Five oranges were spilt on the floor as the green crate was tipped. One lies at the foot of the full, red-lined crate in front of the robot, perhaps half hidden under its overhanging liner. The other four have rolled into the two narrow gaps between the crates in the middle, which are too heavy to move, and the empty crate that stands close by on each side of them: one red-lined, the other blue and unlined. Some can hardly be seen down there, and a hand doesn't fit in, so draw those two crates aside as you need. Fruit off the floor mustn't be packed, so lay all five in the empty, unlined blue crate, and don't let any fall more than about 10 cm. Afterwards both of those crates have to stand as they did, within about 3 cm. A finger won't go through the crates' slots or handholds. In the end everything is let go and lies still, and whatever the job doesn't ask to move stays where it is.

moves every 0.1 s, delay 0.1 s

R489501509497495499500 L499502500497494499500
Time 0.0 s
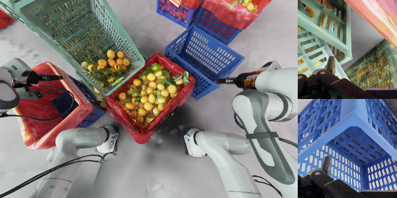C573 R610633320502588547400501502088e592588172 L351632327501588547400500502087e396581185

R479503519493489498500 L498503500493489497500
R471503526491487498500 L497503501491487498500
R474501526491488497500 L497502502491487497500
R475501522492488497500 L498503500492487497500
R474501522492488497500 L497503500491488497500
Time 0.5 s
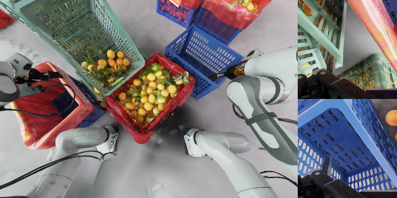C573 R599635329498593536402505483088e598576185 L350634327497593536402504481087e399575192

R474502524491487498500 L498502501491487497500
R475502523491487498500 L498502501491487497500
R475501523491488498500 L498502501492487497500
R475501523492488497500 L498502500492487497500
R473501523492488497500 L498503501492488497500
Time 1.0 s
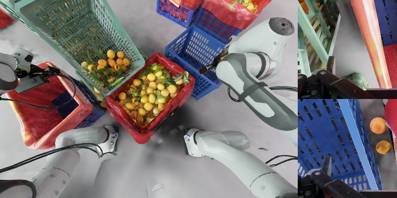C573 R586636340496598521409505460088e600565207 L349635326496598521410505458087e401569202

R474502523492488497500 L498503501492488497500
R477501521492489498500 L498502501492488497500
R481501518493490498500 L498501501493490497500
R484500514494492499500 L499500501495492498500
R491500507497496499500 L499500501497496499500
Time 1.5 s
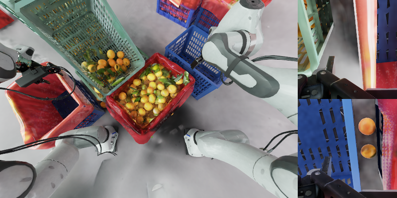C573 R574638351499600506419503441088e597561227 L348637327498600506421502438087e401565213

R493499506498497499500 L501500500498497499500
R493500505498496499500 L500500500497496499500
R491500507497496499500 L499501501497496499500
R493501508497497499500 L500500501498497499500
R495500506498497500500 L501500501498497499500
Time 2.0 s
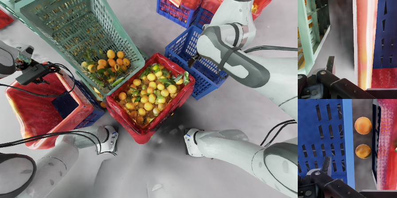C573 R570638354500600502423501436088e595561235 L347637327499600502425501434087e401564217

R494500504498497500500 L500500500498497499500
R493500504498497500500 L500500501498497499500
R494500505498497499500 L500501501498498499500
R496500504
R499500501
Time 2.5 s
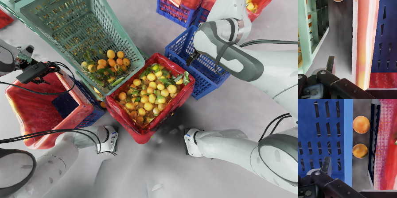C573 R568638356500600500426500433088e594561239 L347638326500600499428500431087e400563219

hold
hold
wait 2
R503510502500500500467 L500510500500500500467
R506520505500500500467 L500520500500500500467
R509531509500500500471 L500532500501500500471
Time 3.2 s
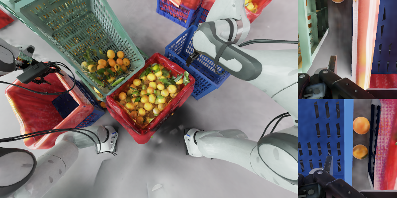C573 R569640357500600499426500433079e593561240 L348640326501600499428500431079e400563219

R510533510500500500480 L500534500501500500480
R507533507501500500490 L500534500501500500490
R504531504 L499531501
R502520502 L499520501
R501511502 L499512500
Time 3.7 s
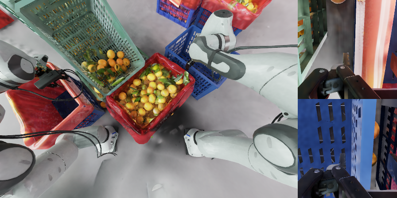C573 R572657359501600500426500433055e593562244 L348657326501600499428500430055e400563221

R501507502 L499507499
R500508501500500500460 L499507499500500501460
R500507502500500500460 L499506500500500501460
R500502502500500500460 L499502501500500501460
R500500501500500500460 L500501500500500501460
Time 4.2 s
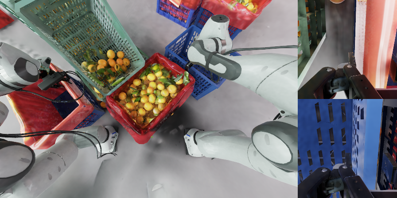C573 R572660360501600499426500433037e593562245 L348659326501600499428500430037e399563222

R500500501500500500467 L500501500500500500467
R500500501500500500476 L500501500500500500476
R500500500500500500485 L500501500500500500485
R500500500500500500485 L500501500500500500485
R502497501502500498485 L499498499498500502485
R503494501504500496490 L498495498496500505490
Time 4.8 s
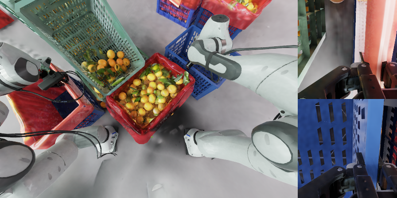C573 R572660360501600500426501433015e593562245 L348659326500600499428500430015e399563222

R507487501506500494490 L495488496494500506490
R510481500507500494490 L493481495494500506490
R512479501505501495490 L491478495496500505490
R509481501504501497483 L493480496497500504483
R506489502502500499482 L496488497499500502482
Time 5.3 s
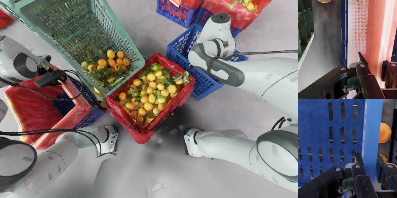C573 R575655359508599506426510434018e594561240 L346654325493599492429489431018e400562223

R504492503502500499482 L496492497499500501481
R501494502 L498494499500500501481
R501494502 L498495499
R501494502 L498495500
R501494502 L498495500
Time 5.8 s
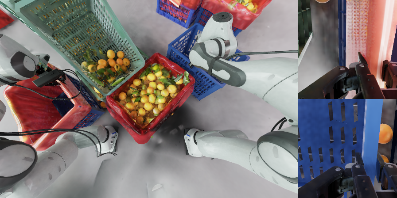C573 R576653360509599507426511434018e594561240 L345653324493599491429488431019e400562223

R501495501 L499495499
R501498500 L500497499
hold
hold
hold
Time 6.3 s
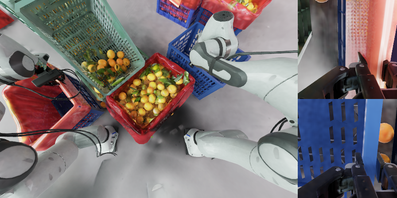C573 R577652360509599508426512434018e594561239 L345652324492599491429488431019e401562223

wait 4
R502500501 L498500499
R505500500 L496500497
R512500500 L493500494
R517500500 L491500493
R524500500 L487500489
R528500500500501500490 L485500487
R533500500 L482500484
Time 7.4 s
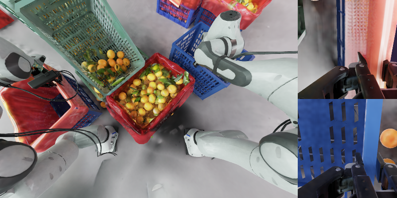C573 R585652360510599508426512434018e595561238 L340652321492599491429487431019e401563222

R535500501500501500490 L481500484
R535500501500501500490 L479501482
R534500501 L478501482
R535500500500501500490 L477501481
R535500501 L477500482
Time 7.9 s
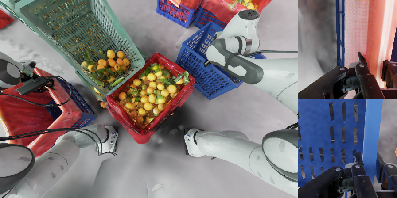C573 R603652360510599507424513437018e597561238 L329652312492599491429488431019e400563220

R535500501500501501490 L477500482
R535500502500501501490 L478499483
R535500503 L477499483
R534500503500501500490 L477500483
R533500502 L476501482
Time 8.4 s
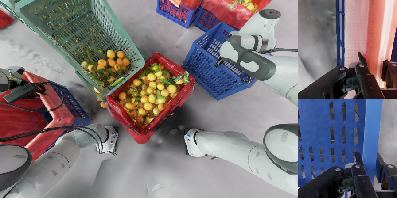C573 R624652360510599507422512439018e599561239 L316651301492599491429488431019e400563219

R534500502500502501490 L477501483
R536500502 L476500483
R536500503 L476500483
R534500503500501500490 L476500484
R532499503 L477500485
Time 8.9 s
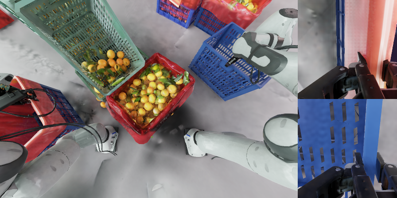C573 R642652360510599507420512441019e601562243 L304652291492599491429488431019e398563219

R519500503 L486500491
R516500503 L489501493
R514500503501500501490 L491502495
R520499502 L488503493501501499490
R517500502 L490503494
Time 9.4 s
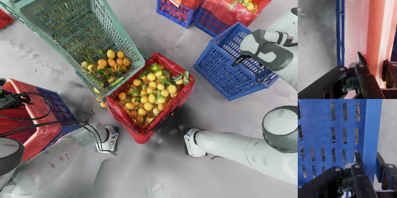C573 R652652360511599507420513442019e602563246 L298652287492599491429488431019e397563221

R507504502499500503490 L495505498503500498490
R502508502498501504490 L498508500504500497490
R502509500497501505490 L499510500504500496490
R503506501498500504490 L498510499503500497490
R502507500497500504490 L498509500503500497490
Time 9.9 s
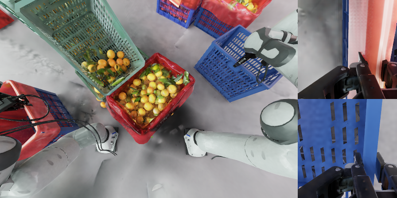C573 R655654360507600504419508442018e603564250 L296654285496600495428493431017e395563221

R502510500497500504490 L499508500503500497490
R502510501498500504490 L499508500503500497490
R502506501 L499506500
R501503500500500501485 L499504501
R499501500500500501485 L500503501
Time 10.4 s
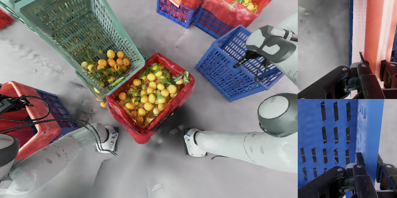C573 R657657360502600501418502442015e604565254 L295656285499600498428498431015e394563222

R499501501500500500485 L500503501
L500503501
L500503501
L500503500
L500503500
L500502499
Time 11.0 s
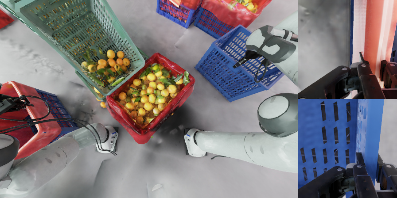C573 R657657360502600501418502442015e604565254 L295656285499600498428498431015e394563223

hold
hold
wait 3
R500500500500500501540 L500500500499500500540
R500499500500500501540 L500499500499500500540
R500498499500500500540 L500498500500500500540
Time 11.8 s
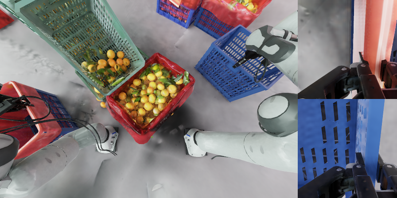C573 R656657361502600502418502442025e604565254 L295657285499600498428498431025e394563222

R499500498499500500535 L500496501500500500535
R499494498499500500526 L503492501500500500526
R498489498499500501517 L503487502500500500517
R498469497499500501508 L503467502500500500508
R497455496 L504453501
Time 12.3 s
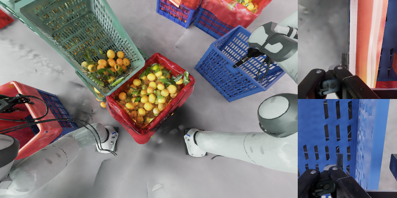C573 R657652361502600502419503442060e604564253 L294652285498600498428498431060e395563222

R485463495496504501500 L515457507499494496500
R473482494494508501500 L525473513498487493500
R478501498495505500500 L519491514499492495500
R481509496496505500528 L519501514499491495527
R478516492495507501528 L526509513499486492527
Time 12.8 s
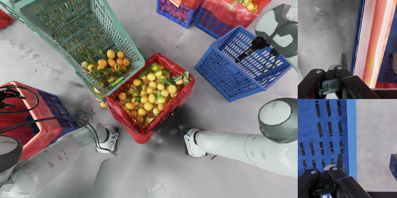C573 R649640360502600497414500448061e602564251 L301638288505600496438500422061e396563222

R467521494494508501525 L533512519498484491524
R466519495494509500515 L532510520498485492515
R470518493494509501507 L532510518499485492507
R470520493494508501500 L532510517499484491500
R469521495495508501500 L532511518498484491500
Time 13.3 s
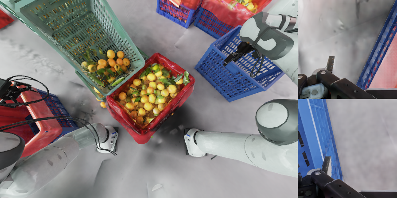C573 R634648358499599488408495462088e601564252 L315643296520598497463505407087e396562224

R468520495494509501500 L532511519498484491500
R469520495494510501500 L532511519498485492500
R469520495494510501500 L532511518499485492500
R470521496494510501500 L532513517499485492500
R470521495493510501500 L531515517499485492500
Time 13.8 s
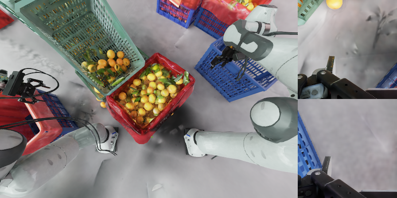C573 R619658357496598479403491479088e599565256 L330649305535594501492504400087e396562226

R470521496492510501500 L531517516499485493500
R470521497492511501500 L530517516499486493500
R470521498493511502500 L530519514499487493500
R471521497493512502500 L528520513499487493500
R471522497492512501500 L527523513499488494500
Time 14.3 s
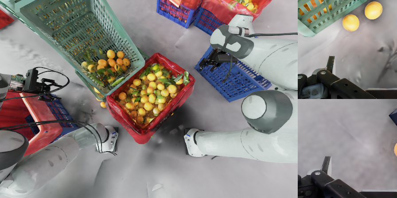C573 R604669356489595469401488499088e596567263 L344659312545589509519501402087e397562226

R471522498491512501500 L527524512499489494500
R471523499491513501500 L525525511499489495500
R472523499492513502500 L523526510499490495500
R472522498492513502500 L522528509500491496500
R472522499491513501500 L521529508500492496500
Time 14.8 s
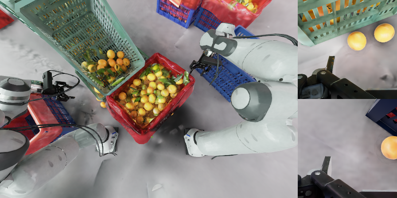C573 R590680356479590460404488524088e594572273 L356671316551584517538496408087e397562227

R473523500491514501500 L520530506500493496500
R473524501491514502500 L518531505499494496500
R473524500491515502500 L516532505499494497500
R473524501490515502500 L515532504500495497500
R483514500494508501500 L510518503501497498500
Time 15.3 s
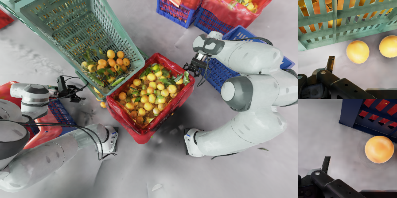C573 R577692356467583454414493550088e592578282 L364687318554582522549491413087e394562233

R486512500495507501500 L508516502501498499500
R485510499494509501500 L508516503500498499500
R482516498493509502500 L511522501500497498500
R490512499496505501500 L507513502
R492505500497504501500 L505507502
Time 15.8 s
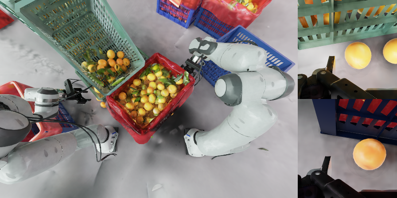C573 R569701358459578452422497563088e590583288 L368698318554580524552490415087e392562240

R491503498497505501500 L505508502500499499500
R490508497496505501500 L507511502
R492509498497504500500 L506510502
R493505499497503501500 L505506502500499499500
R493504499497503501500 L504506501
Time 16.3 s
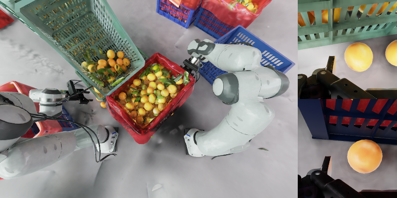C573 R566703358456576452426499568088e590585290 L369701319555580525553490416087e391562244

R493505498497504501500 L505507501
R493506498497504501500 L505507502500499500500
R495503498 L504504502
R498501498 L503502501
R499500498 L503500501
